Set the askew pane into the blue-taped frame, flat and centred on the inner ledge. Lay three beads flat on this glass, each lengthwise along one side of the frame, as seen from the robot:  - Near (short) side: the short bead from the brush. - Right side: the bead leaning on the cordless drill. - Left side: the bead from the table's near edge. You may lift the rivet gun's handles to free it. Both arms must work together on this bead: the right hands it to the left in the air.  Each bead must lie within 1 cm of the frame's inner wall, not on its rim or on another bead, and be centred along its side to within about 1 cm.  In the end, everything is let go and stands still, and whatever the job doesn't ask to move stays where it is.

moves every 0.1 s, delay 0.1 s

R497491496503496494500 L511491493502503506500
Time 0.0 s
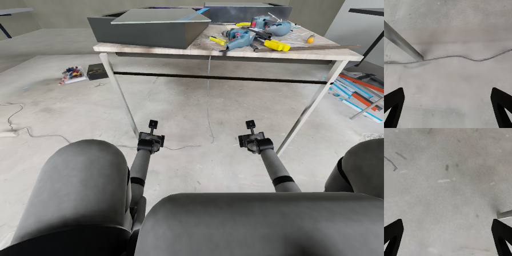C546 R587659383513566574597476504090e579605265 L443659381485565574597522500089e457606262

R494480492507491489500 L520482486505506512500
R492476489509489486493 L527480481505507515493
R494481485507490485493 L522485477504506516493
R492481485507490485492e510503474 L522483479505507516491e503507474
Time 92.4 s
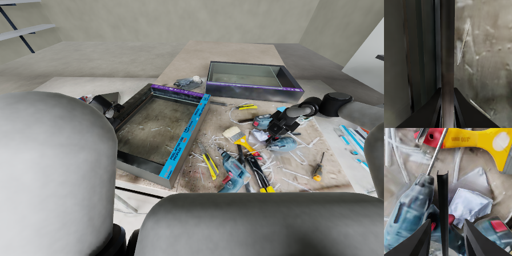C545 R593619357493599512438486577033e617545268 L391633376479593531589531468012e423557285

L501502499
L500502499
hold
L502500499500500500514
L503499499500500500509
L504491497500500500505
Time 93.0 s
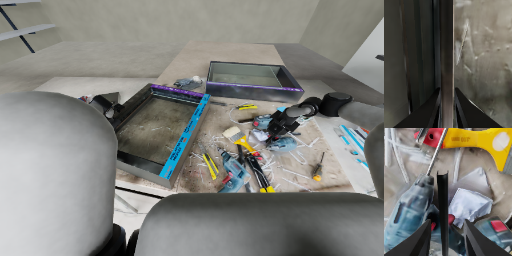C545 R593619357493599512438486577033e617545268 L392633376480593531590530467021e422556285

L503483495
L508486502499500499489
L513495510498500497489
L521503515497500494485
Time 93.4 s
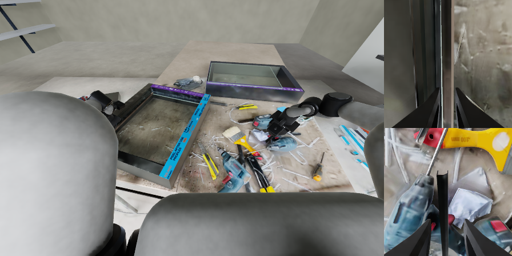C545 R593619357493599512438486577033e617545268 L394629377482593530590528468009e423555286

L522501518498501493491
L515499513499501496500
L508504508
L502508504
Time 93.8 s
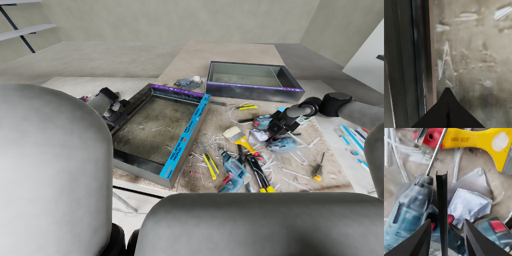C545 R593619357493599512438486577033e617545268 L400631382487595529591523466000e428555292

L500510501
L498505501
L496501502
L495500502
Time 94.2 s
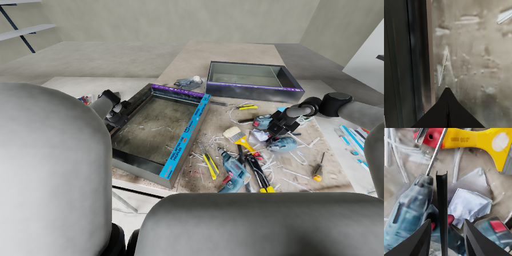C545 R593619357493599512438486577033e617545268 L399634382487595528592522466000e431556293

L495498503
L495498503
L495497503
L498497502
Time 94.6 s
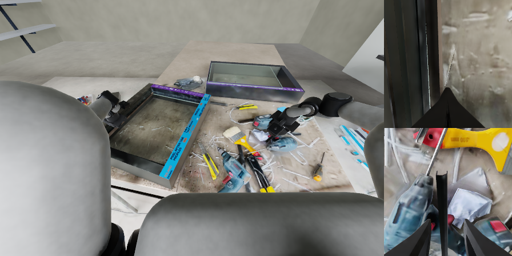C545 R593619357493599512438486577033e617545268 L397634383487595528592523467000e432555295

L500498502
L500498501
L501498501
L501498501
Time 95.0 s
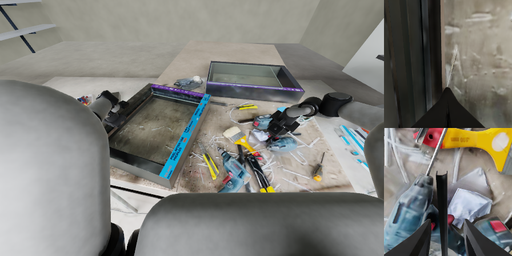C545 R593619357493599512438486577033e617545268 L397634383487595528592522467000e433555296

L500498500
L500497500
L500498500
hold
hold
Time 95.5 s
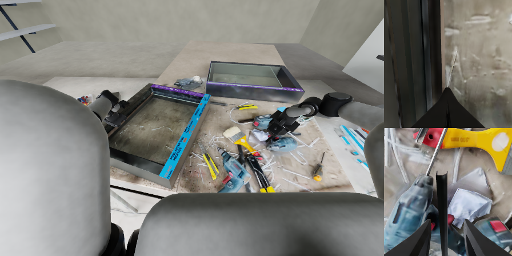C545 R593619357493599512438486577033e617545268 L397634384487595529591522466000e432554295

hold
L504493498499500499500
L507486496
L504475486500501500514
L496468476500500501514
L486467465499499503528
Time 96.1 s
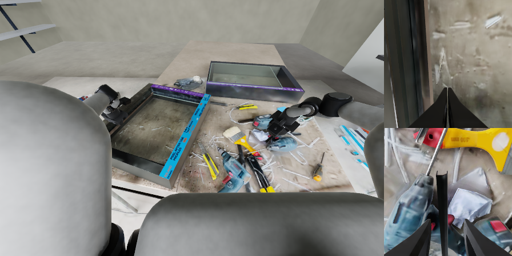C545 R593619357493599512438486577033e617545268 L403623381492595530591519464012e425551288

L483472460498498503518
L488474460499499502526
L489472462499499502517
L489482476499499503510
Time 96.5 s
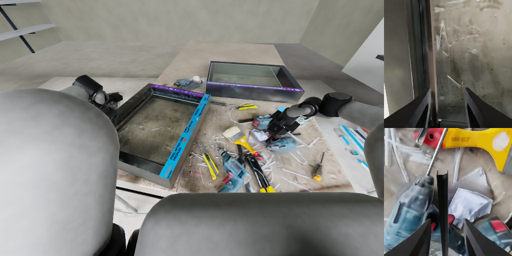C545 R593619357493599512438486577033e617545268 L400612366491596528592519465043e414544277

L489493490500499503500
L497501498
L499502498
hold
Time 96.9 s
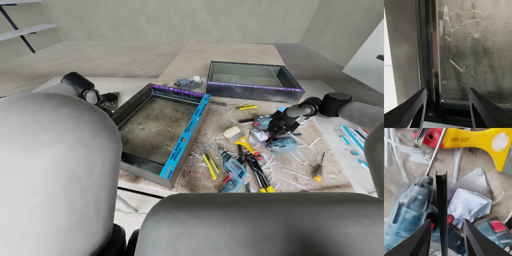C545 R593619357493599512438486577033e617545268 L398611364489595528592520465043e411541273

hold
hold
hold
hold
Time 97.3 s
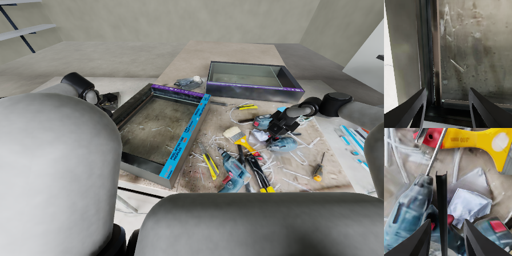C545 R593619357493599512438486577033e617546268 L398611364489595528591521465043e411541272

hold
R510505509
R518509515
R516506515501500499500
R510504513
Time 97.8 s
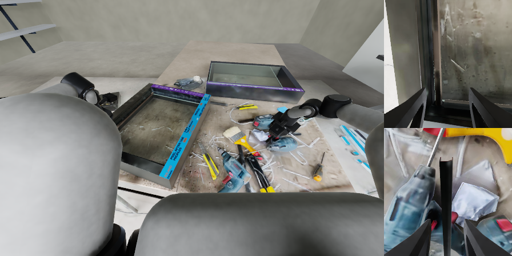C545 R599624360493599511438487577033e615550271 L397611364489595528591521466043e411541272

R509503514
R512503513
R508501510
R505498509
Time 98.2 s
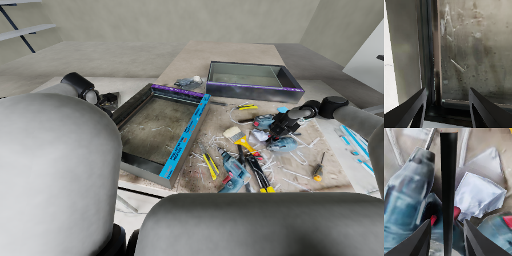C545 R602627363493599511437487577033e613554273 L397611364489595528591521466043e411541272

R504498507
R502500505
R502502504
R501503503
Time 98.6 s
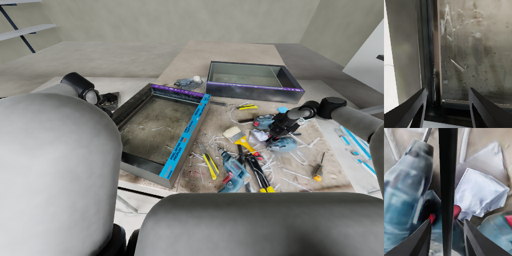C545 R602629364493599511437487576033e612555275 L397611364489595528591521466043e411541272

R502504503
R501501503
R501499502501501500468
R501497502501501500468
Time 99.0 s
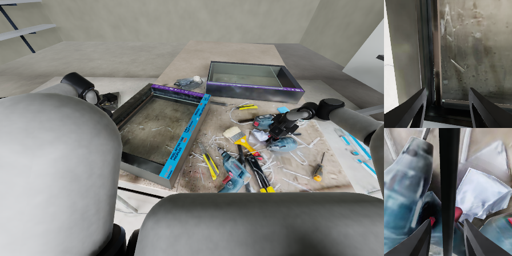C545 R603630364493599511437487576019e611556275 L397611364489595528591521466043e411541272

R502497502501501500482
R500497503501501500490
R500497503501501500490
R500497502501500500490
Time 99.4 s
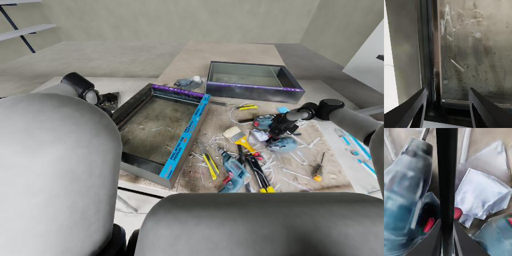C545 R603631365493599511437487577011e611556275 L397611364489595528591521466043e411541272

R501497501
R500498501
hold
hold
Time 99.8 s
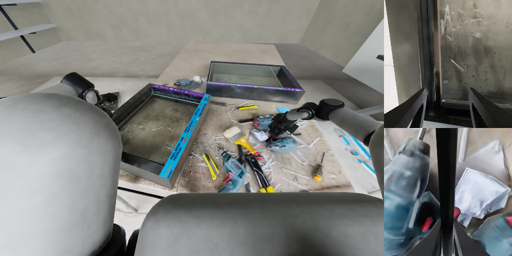C545 R602630365493599512437486576011e612555274 L397611364489595528591521466043e411541272

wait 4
R499491499
R497483498501501498491
R497474494502500496491
R497471490502499495491
R499468483503498495491
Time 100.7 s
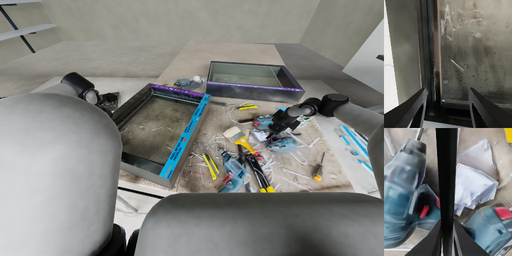C545 R601621364497599517436485575011e615549271 L397611364489595528591521466043e411541272

R498465479504496494491
R491472480503495494491
R485481483501496495491
R470491487499496497491
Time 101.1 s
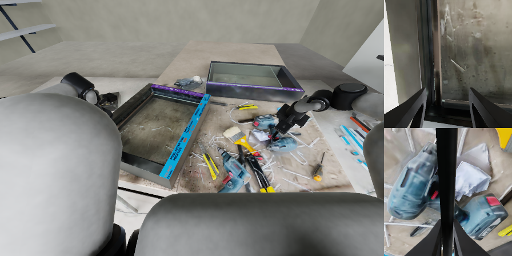C545 R597610357504598521430488570011e619538265 L397611364489595528591521466043e411541272

R459494491498496497491
R452497491497496496491
R443499492497494497491
R440499492497494497491
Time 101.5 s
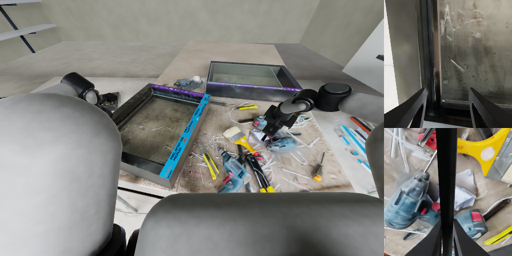C545 R579609353508598518425494566011e617540267 L397611364489595528591521466043e411541272

R440498493497494497491
R439497493498494497491
R439497494498494497491
R439497493497494497491e477513530
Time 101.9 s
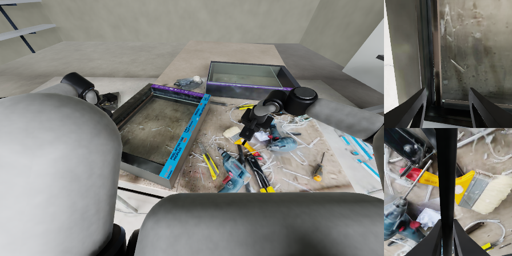C545 R557610350512598515420501560011e612550275 L397611364489595528591521466043e411541272

R438496493497494497491e473505533
R442493497499494496491
R443493499500494496491
R440498493497494497491e463489537
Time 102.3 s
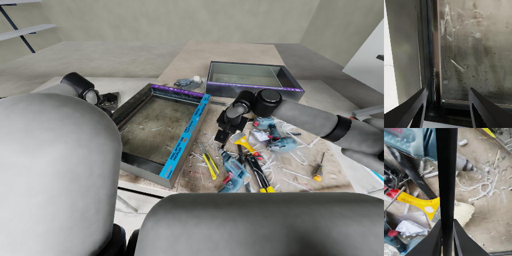C545 R533610346515598513415506553011e601553287 L397611364489595528591521466043e411541272

R440497492497494496491e459477538
R442491498499494496491
R438491497499493497491
R439497491497493496491e446479530
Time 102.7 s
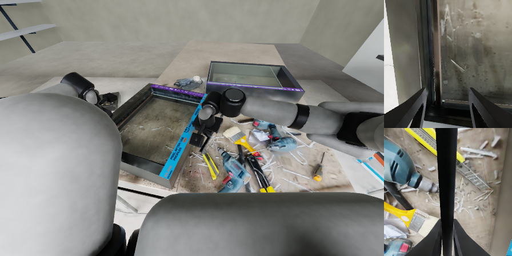C545 R510610344519598511412512546011e584549299 L397611364489595528591521466043e411541272

R441498490497494495491e442477526
R443498501498494494491
R444503508498494493491
R456510510496494492491e436489509
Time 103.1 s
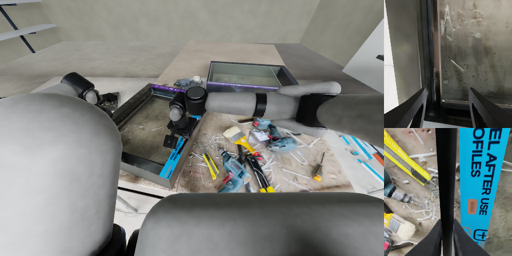C545 R489611345526596508411520540011e562544307 L397611364489595528591521466043e411541272

R464510511496494492491
R473506512498496494491
R479505509499497496491
R488502502499498497491e477489498
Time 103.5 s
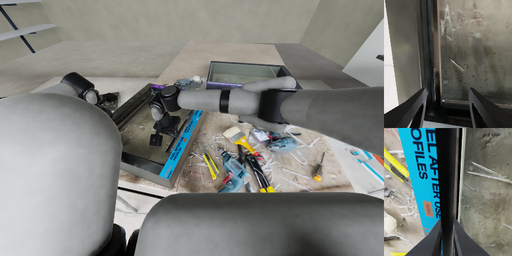C545 R478615349533594507411529534011e544543309 L397611364489595528591521466043e411541272

R496500499e488488498
R500498500
R500498500
hold
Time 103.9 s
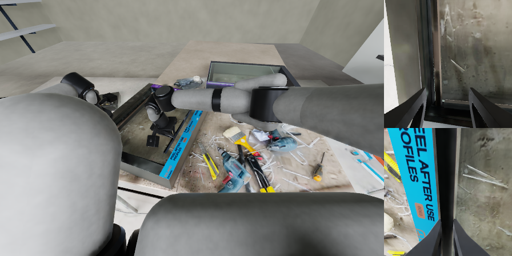C545 R477616349535594506411531533011e540541308 L397611364489595528591521466043e411541272

hold
hold
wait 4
R501511499
R502524499
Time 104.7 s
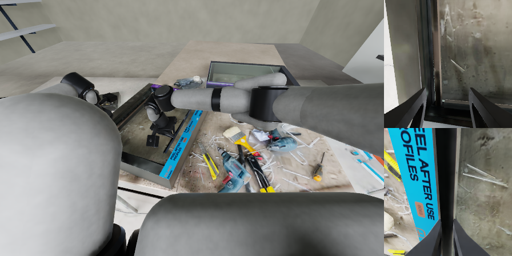C545 R478616349535593506411532533011e539542308 L397611364489595528591521466043e411541272

R503530499
R502528498e489500496
R500520497e487494496
R499514496
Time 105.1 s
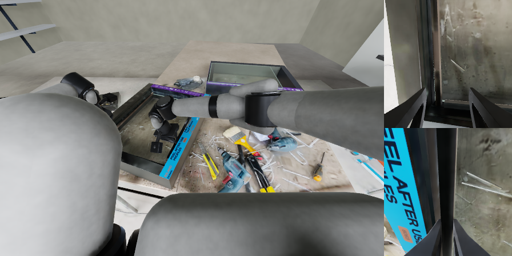C545 R480628349536593506412532534011e537543307 L397611364489595528591521466043e411541272

R498510497
R500511496
R500509497e494497498
R500507495e494494498
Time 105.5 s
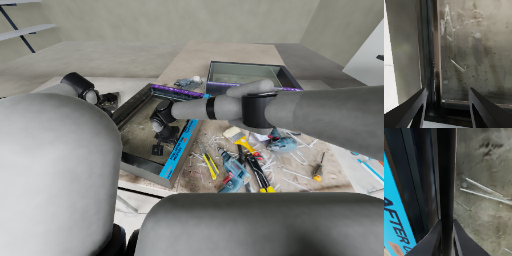C545 R480630349536593507411532534011e535543307 L397611364489595528591521466043e411541272

R500506493
R501506492
R502505492
R502504490
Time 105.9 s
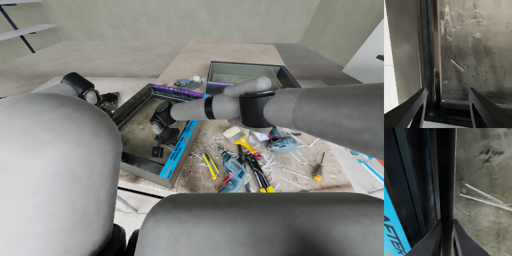C545 R479631347535593507411531533011e534541306 L397611364489595528591521466043e411541272

R503503493e499493499
R503502497e497494499
R502501499
hold
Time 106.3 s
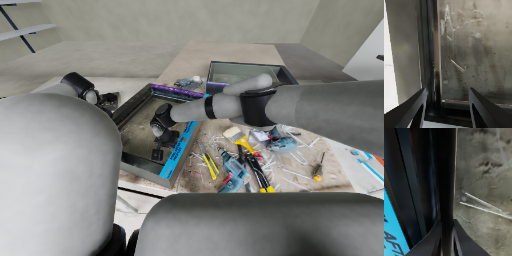C545 R479632345534594507410530532011e534540306 L397611364489595528591521466043e411541272

R502501500
R502501500
R502501500
hold
R499500500499501500514
R497499501499501500508
R494491500500500500507
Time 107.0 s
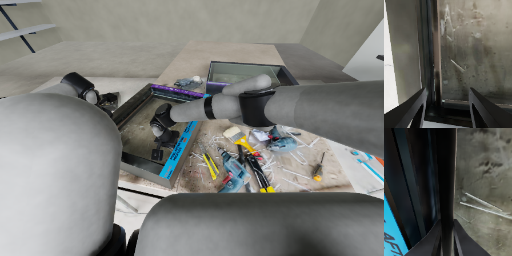C545 R478632345534594506411530533018e533540306 L397611364489595528592521466043e411541272

R494483499
R494484509501499502492
R493488519502499506492e495489499
R496497524502499507486e494493499
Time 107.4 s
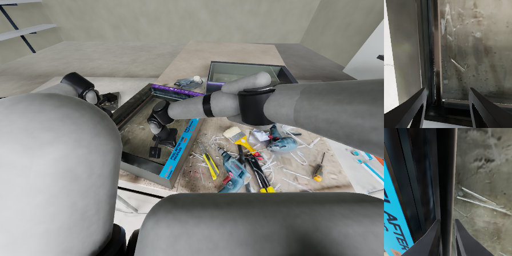C545 R477629348532594506410528533009e532539306 L397611364489595528591521466043e411541272

R498499523503500506492
R495499512501499505500
R493504503500498503500
R495508500
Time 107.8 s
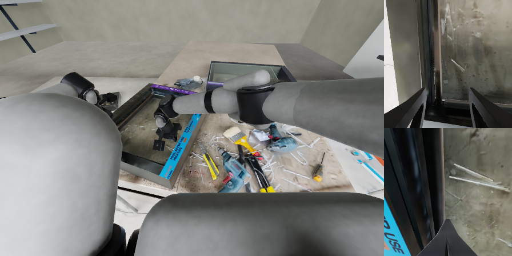C545 R478630355528595509409524535000e531539306 L397611364489595528591521466043e411541272

R496509498
R498504497
R502500497
R503498497
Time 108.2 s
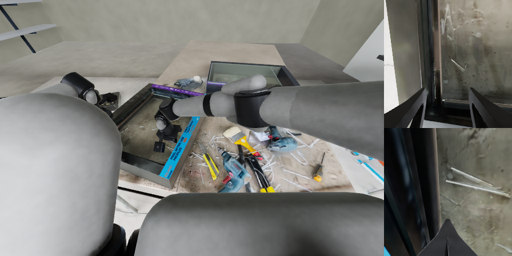C545 R478633354528596509409524533000e531540305 L397611364489595528591521466043e411541272

R504497498
R505496500
R504497499
R502497500
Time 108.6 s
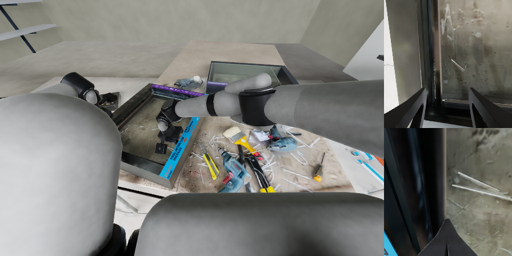C545 R481633353528596508409524533000e534540306 L397611364489595528591521466043e411541272

R500497501
R499497501
R499497501
R499497500
R499497500
R500497501
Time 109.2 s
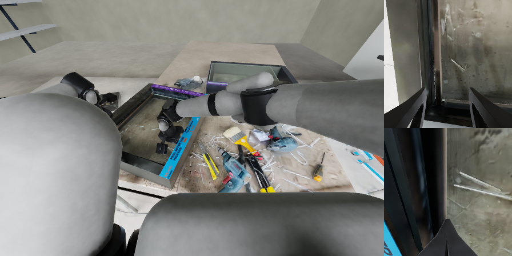C545 R481633353527596509409523533000e534539306 L397611364489595528591521466043e411541272

R499498500
hold
hold
R495492501500500501500
R491485502
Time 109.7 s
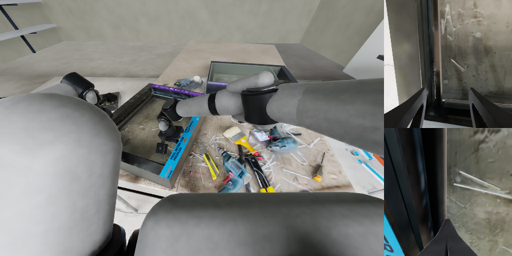C545 R481632353527596509409523533000e534538306 L397611364489595528591521466043e411541272

R484475490500500501515
R479468478500500501515
R475465470500499501528
R479465472500500500517
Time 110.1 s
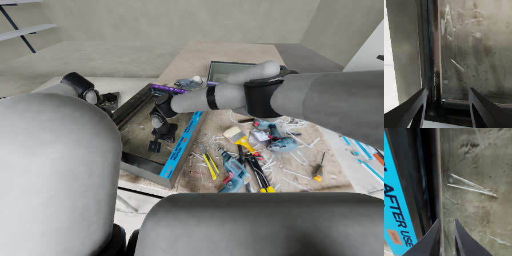C545 R472622346525596509408521533021e534532306 L397611364489595528591521466043e411541272

R482466473500501499524
R480465473501501500517
R486478483501500500509
R494491495e495491497
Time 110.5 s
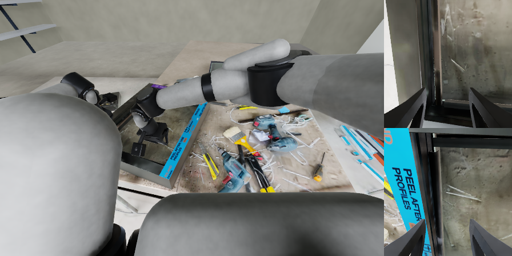C545 R465610335525596510408520533045e533526305 L397611364489595528591521466043e411541272

R501498502
R501499502
hold
hold
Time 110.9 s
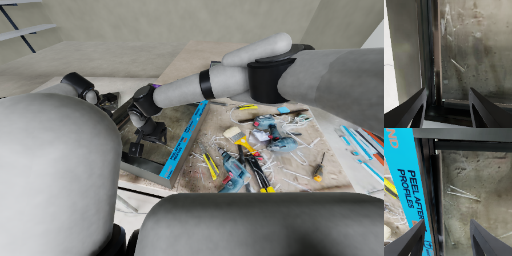C545 R466610336526596509409522534045e533525305 L397611364489595528591521466043e411541272

hold
R507510506500499500486
R515521513499499500486
R514518509499500500492
R515519510500501500486
R516522513500500500486
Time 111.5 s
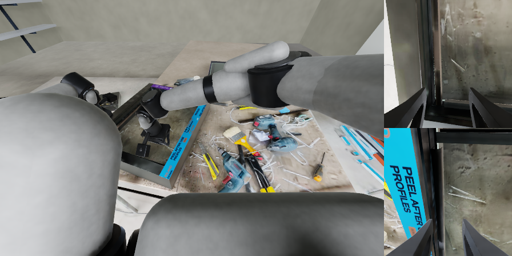C545 R471616340525596509408521534023e535528305 L397611364489595528591521466043e411541272

R513518509499499500492
R514518509500500500486
R516522512500499500486
R514522508
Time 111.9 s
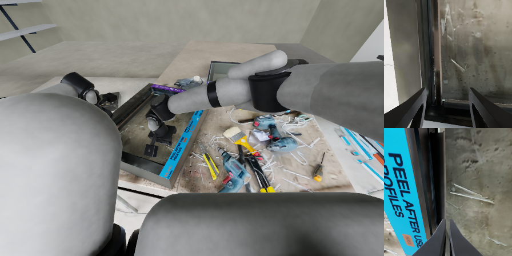C545 R476624344525596509408521533000e536531306 L397611364489595528591521466043e411541272

R509516502
R503510499
R502509498
R502510499
